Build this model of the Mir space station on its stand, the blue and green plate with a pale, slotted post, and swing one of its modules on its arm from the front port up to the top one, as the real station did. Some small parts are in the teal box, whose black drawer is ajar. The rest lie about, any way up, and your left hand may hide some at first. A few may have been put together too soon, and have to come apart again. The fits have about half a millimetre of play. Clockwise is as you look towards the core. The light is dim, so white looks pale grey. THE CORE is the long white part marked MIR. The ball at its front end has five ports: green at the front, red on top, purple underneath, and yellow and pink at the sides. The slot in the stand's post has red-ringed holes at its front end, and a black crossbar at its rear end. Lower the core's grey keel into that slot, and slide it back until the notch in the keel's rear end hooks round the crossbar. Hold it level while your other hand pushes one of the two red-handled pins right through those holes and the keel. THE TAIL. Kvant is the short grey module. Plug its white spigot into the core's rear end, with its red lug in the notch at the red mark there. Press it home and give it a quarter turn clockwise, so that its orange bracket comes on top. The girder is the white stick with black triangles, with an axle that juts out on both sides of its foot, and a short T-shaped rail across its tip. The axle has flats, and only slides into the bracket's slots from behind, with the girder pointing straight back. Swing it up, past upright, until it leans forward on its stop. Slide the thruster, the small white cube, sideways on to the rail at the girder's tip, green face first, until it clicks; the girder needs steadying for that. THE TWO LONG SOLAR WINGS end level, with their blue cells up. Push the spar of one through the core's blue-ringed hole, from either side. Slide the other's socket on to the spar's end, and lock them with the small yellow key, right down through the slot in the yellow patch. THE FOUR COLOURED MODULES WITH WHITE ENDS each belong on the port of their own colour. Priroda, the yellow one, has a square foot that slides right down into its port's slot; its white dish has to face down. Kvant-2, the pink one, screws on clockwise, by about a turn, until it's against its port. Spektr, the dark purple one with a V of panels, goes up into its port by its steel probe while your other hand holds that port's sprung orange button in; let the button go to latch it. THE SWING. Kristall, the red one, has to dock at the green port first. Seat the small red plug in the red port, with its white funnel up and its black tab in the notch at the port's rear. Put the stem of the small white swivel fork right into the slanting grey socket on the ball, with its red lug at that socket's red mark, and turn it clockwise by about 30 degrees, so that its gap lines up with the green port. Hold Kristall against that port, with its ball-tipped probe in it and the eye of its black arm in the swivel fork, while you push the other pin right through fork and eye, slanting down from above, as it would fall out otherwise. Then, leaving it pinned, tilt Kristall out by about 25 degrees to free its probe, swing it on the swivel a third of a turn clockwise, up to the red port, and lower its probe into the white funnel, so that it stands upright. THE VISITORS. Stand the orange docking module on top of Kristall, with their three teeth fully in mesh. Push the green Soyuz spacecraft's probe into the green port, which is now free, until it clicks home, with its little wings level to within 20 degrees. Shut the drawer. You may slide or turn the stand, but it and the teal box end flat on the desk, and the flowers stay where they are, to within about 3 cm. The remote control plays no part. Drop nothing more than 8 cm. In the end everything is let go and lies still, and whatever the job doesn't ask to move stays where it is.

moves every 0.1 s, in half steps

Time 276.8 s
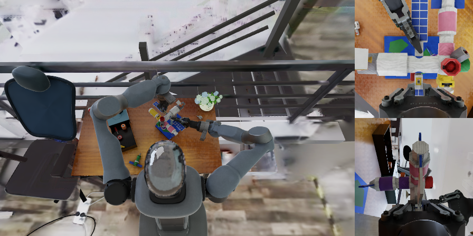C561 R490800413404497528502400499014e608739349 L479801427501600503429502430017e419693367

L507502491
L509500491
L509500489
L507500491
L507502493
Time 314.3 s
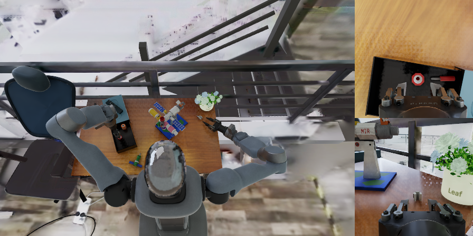C561 R551834431428529563565498576039e622747325 L399827396500600499449501586051e390679342

R504502502
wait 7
R489506509 L500516502
R478508518 L500528502
R474508517498496500500 L502532500500498500500
R484506516 L502524500
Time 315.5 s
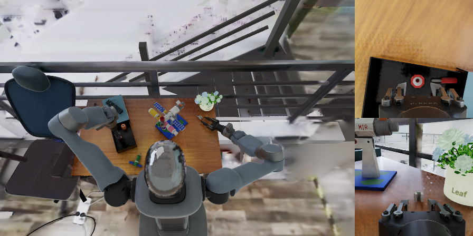C561 R547836434427530562564499577039e620749327 L399832396499600499448501586051e390681345

R494500513e496516500 L502516500
R493500509e497516494 L502512500
R491504505 L502512502
R489504505 L502514502
R491504507 L502514502
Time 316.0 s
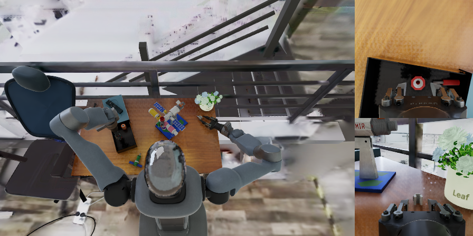C561 R545836436427530561564499577039e619752328 L399835396499600499448501585051e390683346

R493504507 L502512502
R493504507 L502512500
R495502505 L502508500
R498500504500500500461e499510492 L502504500502500500460
R500500502500500500461e501510492 L502502502502500500460
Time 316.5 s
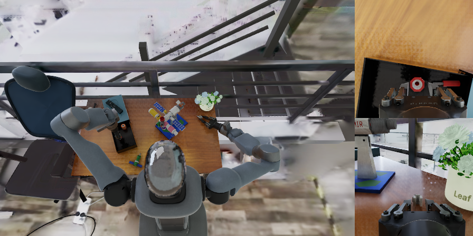C561 R543837437427530562564499577023e618753329 L399837397499600500448500586035e390685347

R500500498500500500472 L504502498500500498460
R502500498500500500483 L504500500500500498470
R502500498500500500483 L504500500500500498470
R500502498500500500483 L504500498498500498470
R500502498
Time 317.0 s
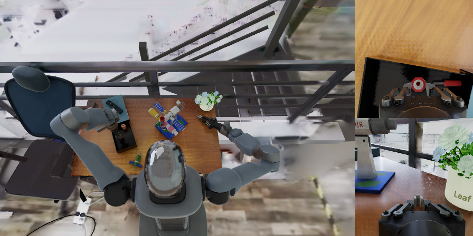C561 R543837437427530562564498577018e618754328 L399837396500600499448500586030e389685347

hold
hold
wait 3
R500472496 L500472500
R498444496500498500490 L500444500
R489416487501490506490 L500428502
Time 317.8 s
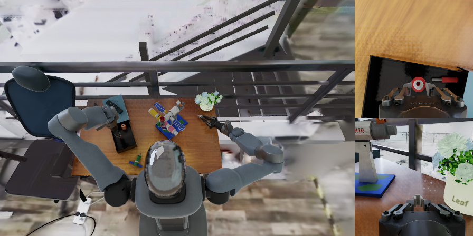C561 R544831436426530560563499578018e621750326 L400830397500600499448501585030e389681343

R475410473501484512490 L500432498
R472406463500480514490e520480468 L522430501499498488490
R467398456500478516490e518484466 L540428501497496477490
R469396454500478516490 L552424504498494470490
R467398452500476516490 L555420508498494466490
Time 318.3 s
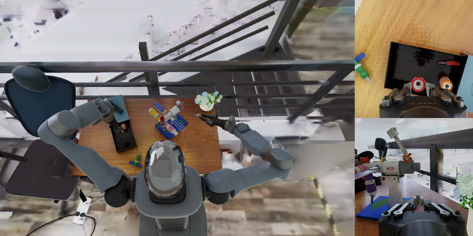C561 R537808425413521545547507588018e625745319 L409812396518598496447513584030e387673334

R457402455500474516490 L559418509496492465490
R445408457500474518490 L561416511496492465490
R436434464500478516490 L553428510498494470490
R433458474503482512490 L541440511499496474490
R428470476501484510490e488528517 L539446507499496476490
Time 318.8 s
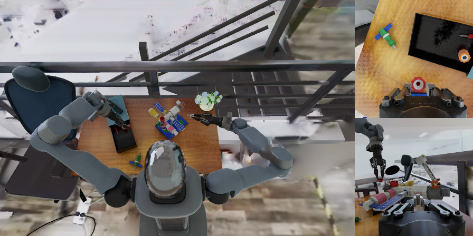C561 R523792416404510527528512595018e624744321 L424794397545589493449532580030e382673327

R457478487501490508490e491522507 L523466507500496486490
R457480485501490508490 L526466505500496486490
R446476482499486510490 L536452504498496480490
R430468476499482512490 L539444507499496478490
R457476487501490506490 L524466505499498488490
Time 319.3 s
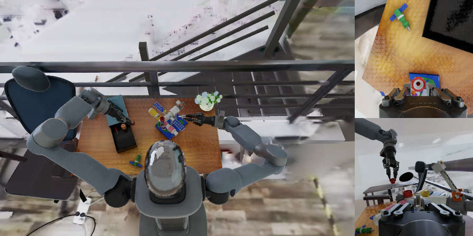C561 R510788411401503517517515597018e621749326 L432784398559581494453541578030e379674324

R459478487501490506490 L526466503498498486490
R446474484501486510490 L536452502496496479490
R430468478501484512490e475536527 L539446507497494475490
R461480489501492506490e484526512 L524466505500496486490
R461480485499490508490 L524468505500498486490
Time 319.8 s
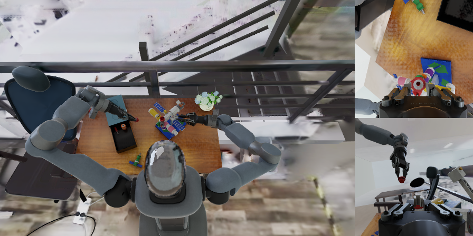C561 R498783407400496507506516599018e617754330 L440773398571570494458550576030e377676323

R446476480499486510490 L536454502496498479490
R430470478501482512490 L542446503497496477490
R461480489501490506490 L524468503497496488490
R461480489501492506490 L526468499498498486490
R450476484499488508490 L536454500498496480490e483518492
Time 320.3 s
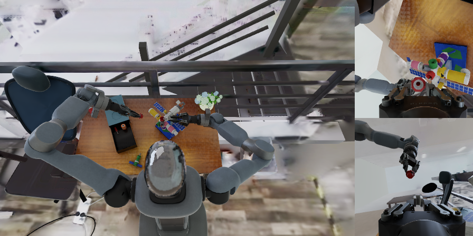C561 R485779403401489496494516598018e611759337 L448762399582557495464558573030e375678322

R438470479499484510490e463534528 L538454500497496477490e481520492
R461480489501490508490e472528517 L526468499498498486490
R484490498 L522474499497500488490
L524472499497498488490
R502496500 L520476500497498490490
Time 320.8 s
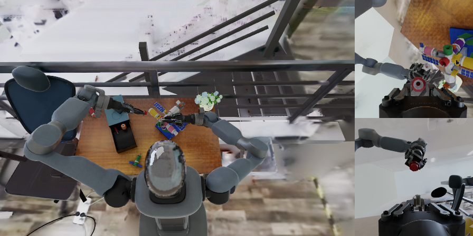C561 R478776400402485490488516598018e606763340 L455754399589546495471564571030e373681321

R502496500 L516482500499498492490
R500496500 L514484500499500492490
R500496500 L512488497499500494490
R502496500 L510488499499498494490
R502496500 L508490499
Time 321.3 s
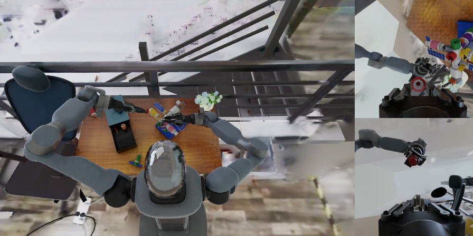C561 R478776400402485490488516598018e606763340 L457750399591541496474566570030e372681321

R500496500 L508492499500500496490
R500496500 L510490501
R502496500 L508490499498500496490
R502496500 L504494498e492508497
R500496500 Le492508497
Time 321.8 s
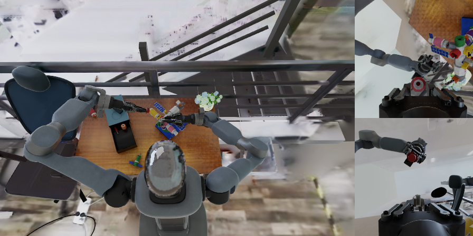C561 R478776400402485490488516598018e606763340 L459748399592538496476567570030e371682320

R500496500
R502496500
R502496500
R500496500
R500496500
R502496500
R502496500
R500496500
R500496500
R502496500
R502496500
R500496500
R500496500
R502496500
R502496500
R500496500
R500496500
R502496500
R502496500
R500496500
R500496500
R502496500
R502496500
R520498500511498491490 L489506475500500514490
R538500500522496482490 L476514447501498528490
R534492506520498486490 L481504452502500520490
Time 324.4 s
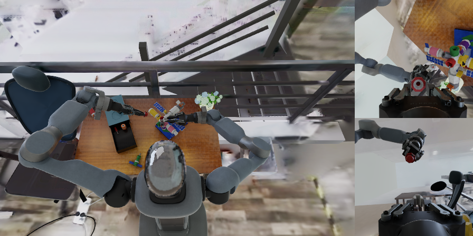C561 R482777401401494488488508599018e609759339 L456751393587549496467563570030e371679314

R530492501518496486490 L492530469500500520490
R536496498522494482490 L492560483501498526490e532456500
R534492504520496486490 L496554485499500524490e539452509
R530494501518496488490 L497554488499500524490
R534496498520496484490 L495566491499500526490
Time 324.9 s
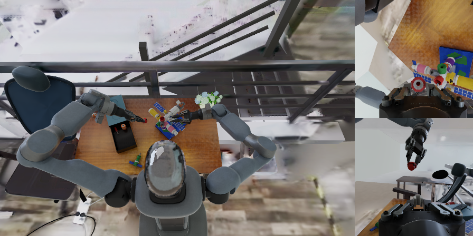C561 R489778400402508485484496599018e612753338 L454762390576564498455556570030e376672312

R534494500520496484490 L497560488499502522490
R532494500520496484490e514486487 L495564489499500524490e542466523
R534496500522496484490e514486485 L495570489499500528490e551462528
R534494500520496486490 L497564488499500524490
R532494500520496484490 L497564488499500522490
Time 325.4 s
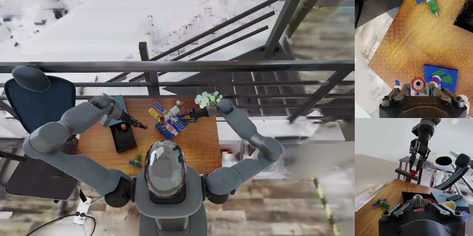C561 R499779401405528485479480596018e617748335 L452781388558581498443543570030e385665319

R536494500522496482490 L497568488499500526490
R532492500520496486490 L501560488499500524490e554476537
R532494500520494486490 L499560488499500524490e558478541
R534496498522494482490 L493570489499500526490
R532492502520496484490 L497564488497500524490
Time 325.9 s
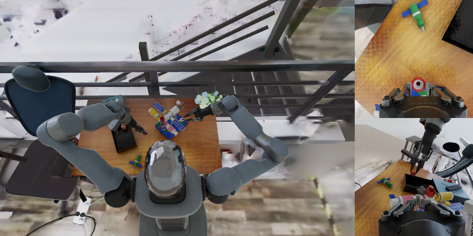C561 R509780401411544489472467590018e620742331 L451798387538592499434528569030e397662328

R530492500520496486490 L499562488497500524490
R536496498522494484490 L497568490499500526490
R534494500520496486490 L498562486499500524490
R530494500520496484490 L499560488499502524490e560508551
R534496500522494482490 L497568490499502526490
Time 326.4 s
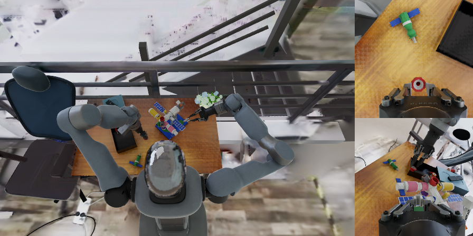C561 R517781401418557494464457583018e623738327 L449812385518598499429514569030e410662340

R530492500520496486490 L499562490499500522490
R532496500520496486490 L499562490500500520490
R534498500522494482490 L499568494500500518490e516550556
R530494501520496484490 L501564494498500516490e498556552
R534494500522496482490 L502560496499498508490
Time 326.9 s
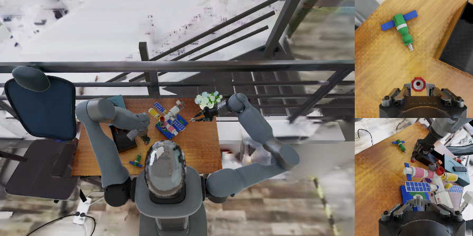C561 R527782402429570504453449572018e626734321 L448830383499600498427501569030e418673354

R544496501527494479490 L504562502
R548494500531494477490 L500538502e475542523
R546494499531494477490 L498512504e467524506
R547496497529492475490 L503500506
R546496499529492475490
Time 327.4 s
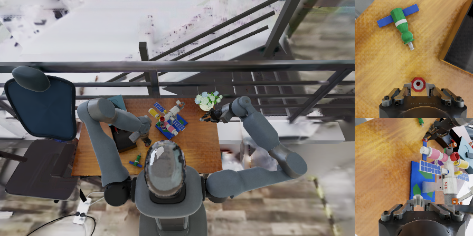C561 R540783403445581521438444555018e629730311 L449837382499600498427500569030e415680358

R546496499531494477490
R546496499529494477490
R530510498529494477490 Le484506498
R516520498529492477490 Le484506498
R499538490527492477490
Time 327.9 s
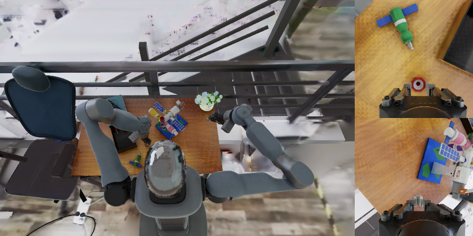C561 R550785404461583540425446538018e631728301 L448837383499600499427500569030e413681358

R489546493527494475490
R481552490527492477490
R479550490527492477490
R483554488525494477490
R477552489525492477490
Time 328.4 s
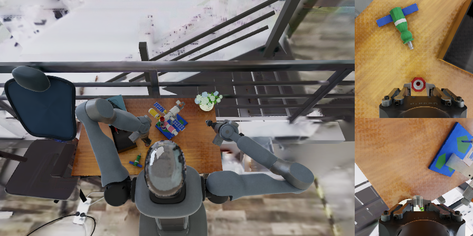C561 R549798405479575562411459520018e631728299 L449837383499600499427500569030e413681358

R477554489525492477490
R477552491525492479490
R481556490525492479490
R485556490525494477490e491554527
R485558490525494477490e487564529
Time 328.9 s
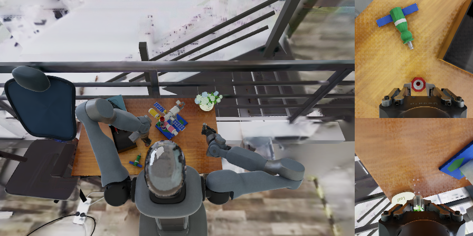C561 R546810406490559580403476506018e629737306 L449837383499600499427500569030e413681358

R485560490525496479490
R493562493525496477490
R491562495523496476490
R496562498520498480490
R496560498516498484490
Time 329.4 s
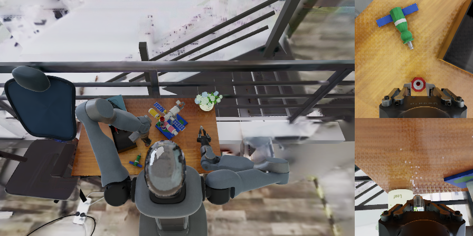C561 R543824405496541591400495498018e624753313 L449837383499600499427500569030e413681358

R502552498512498485490
R504532500507500493490
R506524501e493520493
R504520502e495518493
R502522500
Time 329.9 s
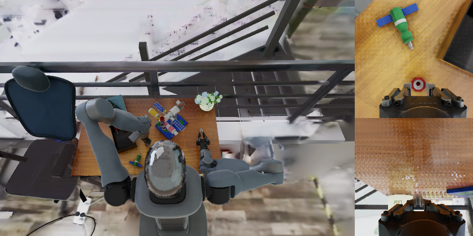C561 R543832405497537593400500497018e621760314 L449837383499600499427500569030e413681358

R502516502
R500514502
R500512502
R500510502
R500510502
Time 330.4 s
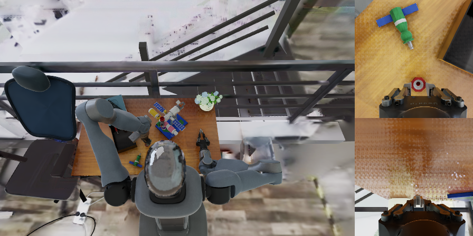C561 R543835405498537593400500498018e621761314 L449837383499600499427500569030e413681358

R500510502
R500508500
hold
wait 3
R502502502 L500502500
R502504502 L500504500
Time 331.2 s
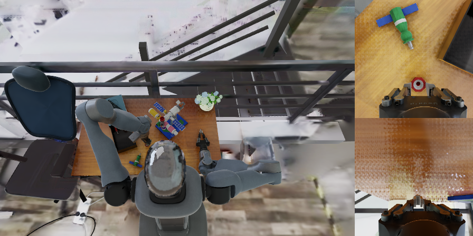C561 R543837405498537593400500498018e620762314 L449837383499600498427500569030e413681358

R500506502 L500506500
R498508500 L500506500
R500506500500500498514 L500504502500502500520
R500502500500500498507 L500502502500502500520
R502500500500500500505 L500502500500500500518
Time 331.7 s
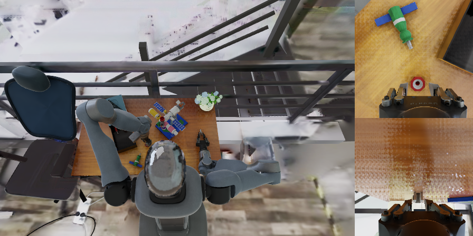C561 R543838405498536593400500497025e620763315 L449838383499600499428500569046e413682359

R502500498 L500500498500500500506
R502502498
hold
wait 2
R501490478 L500500498500464500500
R501482458498500500500 L500500500500428500500
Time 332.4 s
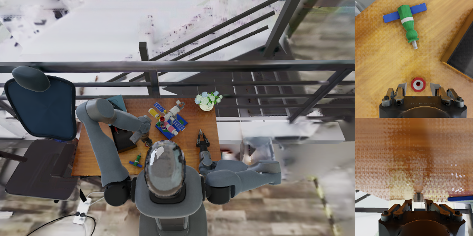C561 R543837403498536593400500497025e621762314 L449838383499600498416500554049e413682359

R499478460482500500513 L500500502502418498500e466516496
R499474474468500500513 L500502504502418498500e460522495
R493458491468500502510 L500502496500418498500
R491458495466500502500e515466496 L502500498500418500500
R490460497466500502500e510472499 L500500500500418500500
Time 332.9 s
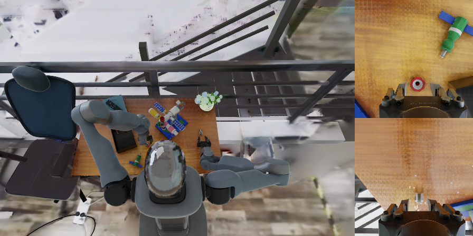C561 R544833396499564577400500499038e625753312 L448838383500600499402500479049e406686358

R494458497468500502500 L502502502502418500500e458528495
R496460498468502500500 L500502502502416500500e451534492
R498460500468502498500 L502502498500416498500
R495478511482500500500 L502500498500452498500
R499496522496500502500 L502500500500490498500
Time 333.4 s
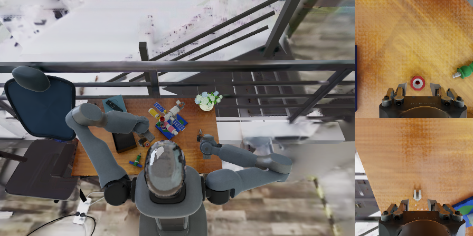C561 R543827395500581559400500500038e625749316 L448838383500600500431500428049e398691357

R503516512496500500500
R501512512496500500500
R499508510
R501506510
R499506508498500500500
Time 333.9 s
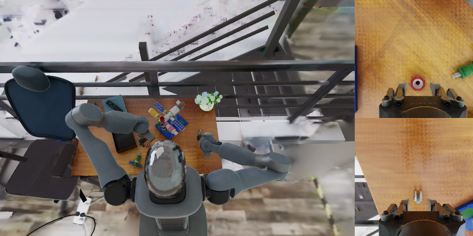C561 R543830397500583556400500500038e624750318 L448838383501600500431501428049e398691357

R499508508
R501506508498500500500
R501502506
hold
hold
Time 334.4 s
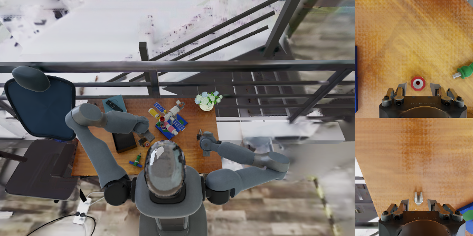C561 R543831398500583555400500500038e623751319 L448838383501600501431501428049e398691357

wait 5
R499514510
R498524518502500500500 L500502500
R500528516
R501526510500500498500 L500500500502500500500
R501516506
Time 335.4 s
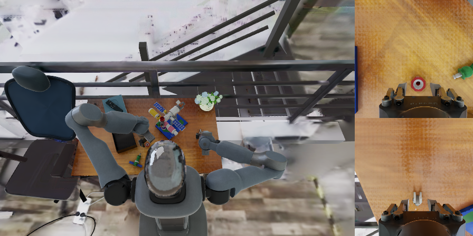C561 R543835402500583556400500499038e622753321 L448838382501600501431501428049e398691357

R502514504 L500500500
R501512506 L500500504
R501514506 L500500504
R502512504 L500500504502502500500
R502512504 L498500504
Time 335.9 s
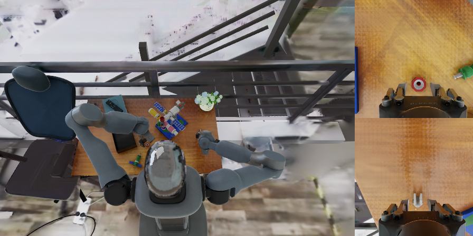C561 R543837404500583556400500499038e621755321 L449838383501600502430502429049e398691357

R500512504
R500512502
R502508500500500500462 L498500502500500500460
R502504498500500500462 L498500502500500500460
R502502498500500500473 L498500502500500500461
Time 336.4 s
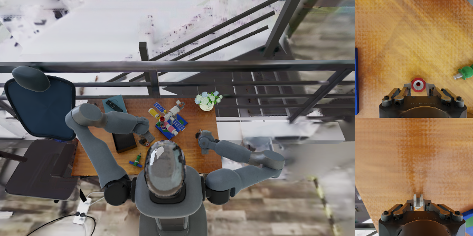C561 R542839404500582557400500499018e620755322 L449838383501600502430502429030e398691357

R502502498500500500483 L496500502500500502470
R502502498500500498483 L496500502502500502470
R502502498500500498483 L496500502502498502470
R502504498
R502502498
